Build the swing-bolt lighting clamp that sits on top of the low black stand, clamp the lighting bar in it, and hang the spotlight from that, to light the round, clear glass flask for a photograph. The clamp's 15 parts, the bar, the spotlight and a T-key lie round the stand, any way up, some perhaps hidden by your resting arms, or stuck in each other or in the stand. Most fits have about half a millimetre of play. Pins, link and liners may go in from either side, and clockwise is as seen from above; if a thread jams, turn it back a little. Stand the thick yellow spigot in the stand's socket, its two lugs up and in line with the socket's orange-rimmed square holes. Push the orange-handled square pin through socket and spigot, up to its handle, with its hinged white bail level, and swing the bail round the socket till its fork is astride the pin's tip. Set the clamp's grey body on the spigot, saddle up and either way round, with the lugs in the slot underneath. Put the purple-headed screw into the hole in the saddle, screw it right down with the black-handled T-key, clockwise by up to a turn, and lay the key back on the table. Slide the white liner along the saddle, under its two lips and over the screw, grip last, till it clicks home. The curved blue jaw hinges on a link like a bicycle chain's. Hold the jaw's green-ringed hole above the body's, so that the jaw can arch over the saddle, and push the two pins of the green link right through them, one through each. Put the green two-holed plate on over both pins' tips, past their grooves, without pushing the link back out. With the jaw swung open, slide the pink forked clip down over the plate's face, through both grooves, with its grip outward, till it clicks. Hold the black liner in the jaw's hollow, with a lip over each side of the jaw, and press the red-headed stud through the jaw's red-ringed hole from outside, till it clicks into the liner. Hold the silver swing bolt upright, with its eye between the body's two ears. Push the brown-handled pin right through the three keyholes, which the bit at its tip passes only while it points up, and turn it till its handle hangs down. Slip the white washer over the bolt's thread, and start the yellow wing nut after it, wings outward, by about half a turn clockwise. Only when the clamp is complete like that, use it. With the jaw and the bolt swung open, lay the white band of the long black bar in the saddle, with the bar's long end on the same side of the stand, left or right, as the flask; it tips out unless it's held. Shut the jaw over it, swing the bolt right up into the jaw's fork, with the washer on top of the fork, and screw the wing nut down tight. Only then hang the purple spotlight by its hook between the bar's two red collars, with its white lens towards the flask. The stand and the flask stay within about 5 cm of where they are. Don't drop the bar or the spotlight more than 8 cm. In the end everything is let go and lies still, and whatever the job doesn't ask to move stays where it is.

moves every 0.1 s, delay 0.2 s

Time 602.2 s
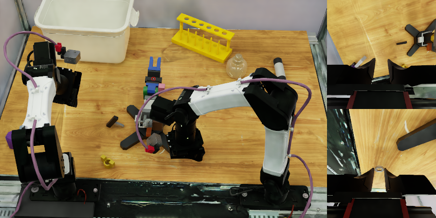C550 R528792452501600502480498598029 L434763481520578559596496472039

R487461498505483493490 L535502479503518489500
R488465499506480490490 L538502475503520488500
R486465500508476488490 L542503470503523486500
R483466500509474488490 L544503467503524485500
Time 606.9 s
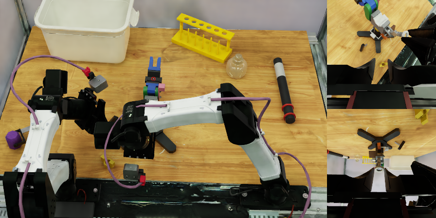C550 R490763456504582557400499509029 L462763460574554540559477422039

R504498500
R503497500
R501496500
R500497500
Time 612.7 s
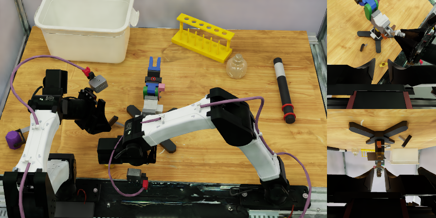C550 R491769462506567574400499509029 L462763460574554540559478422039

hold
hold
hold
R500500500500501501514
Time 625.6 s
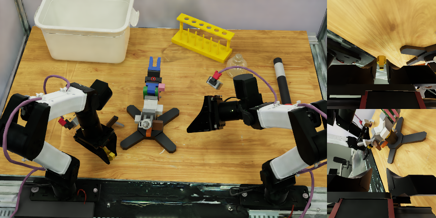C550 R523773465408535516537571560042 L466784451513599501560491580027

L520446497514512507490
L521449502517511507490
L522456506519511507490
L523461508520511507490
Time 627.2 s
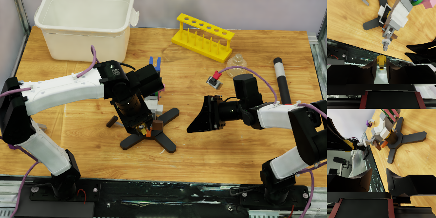C550 R523773465408535516537571560042 L490758451512591539587472540027

L504505513506502501490
L503505514506502501490
L503503513505501501490
L502501511505502501490
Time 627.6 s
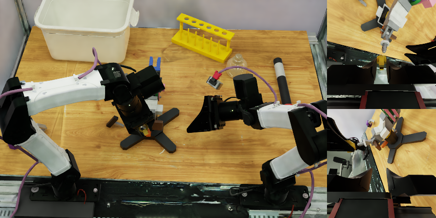C550 R523773465408535516537571560042 L491760452513591539588471539027

L502499509505502501490
L502498508505502501490
L501499507505502501490
L501499507505502501490
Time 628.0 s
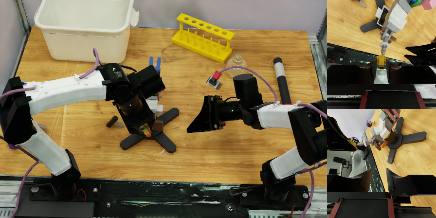C550 R523773465408535516537571560042 L491760453513591540588471538027

L501499507504501501490
L501499505503501501490
L500499504
L500499502
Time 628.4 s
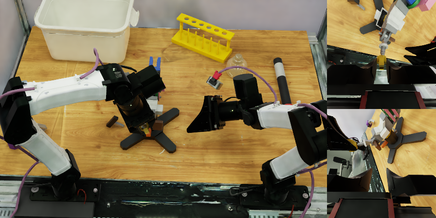C550 R523773465408535516537571560042 L491760454513590542589471536027

L500498501
hold
hold
hold
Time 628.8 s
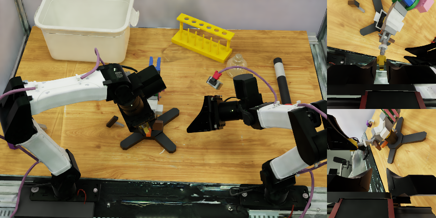C550 R523773465408535516537571560042 L491760455512589543589471536027

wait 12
L501499500500501500490
L502500501500503501490
L502501502
L501503503
L501505503
L502505503
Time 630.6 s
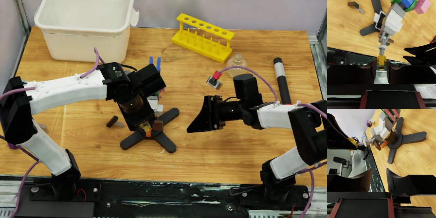C550 R523773465408535516537571560042 L491759455513589543589470535027

L503506502
L504506502
L505507501
L505507501
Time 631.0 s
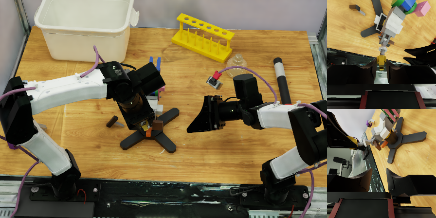C550 R523773465408535516537571560042 L490760456512589544589471535027

L505508500
L504508499
L504509499
L503510499
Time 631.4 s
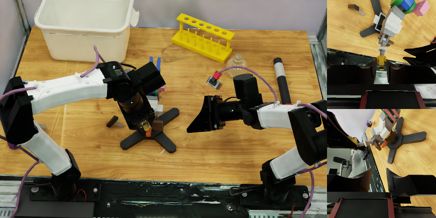C550 R523773465408535516537571560042 L491760456513589543589470534027

L503511498
L503512497
L502512498
L502513499
L502513499
L501514500
L501514500
L500514500
L500513500
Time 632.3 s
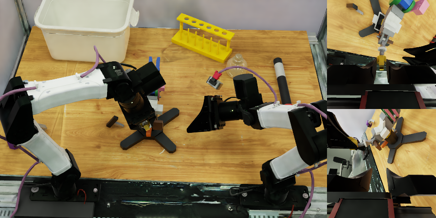C550 R523773465408535516537571560042 L492760456514589543589470534027

L499513500
L499512500
L499512500
L498510499
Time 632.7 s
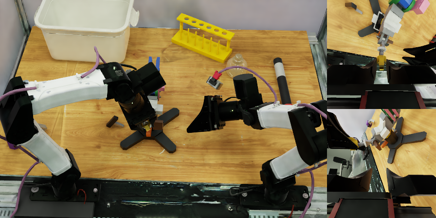C550 R523773465408535516537571560042 L492761456514589543589469534027

L499506500
L498503499
L498503499
L498502499
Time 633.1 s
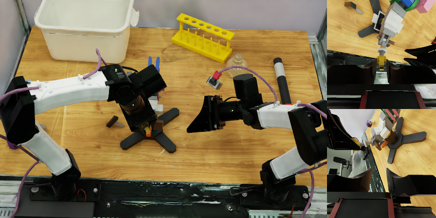C550 R523773465408535516537571560042 L492763457514589543589470533027

L498502499
L500502499503498501490
L501503499507496501490
L501503500510496501490
L500503501512496500490
L500502502511496499490
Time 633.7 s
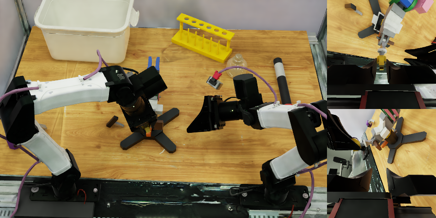C550 R523773465408535516537571560042 L492763457513586549590469531027

L500502502511496498490
L500501501511497498490
L500501502511497498490
L500501502508497498490
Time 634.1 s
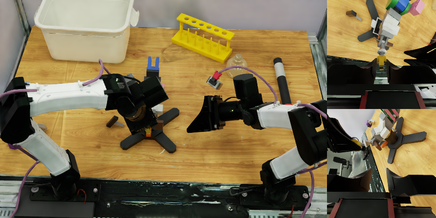C550 R523773465408535516537571560042 L492764457513580559589465528027

L500500502506497498490
L499500502503497498490
L500501502501497498490
hold
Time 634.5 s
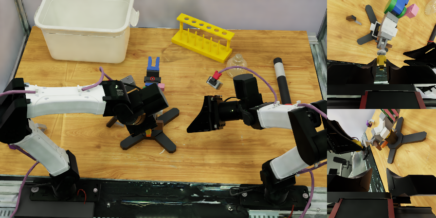C550 R523773465408535516537571560042 L492764457513576564589463526027

hold
hold
hold
hold
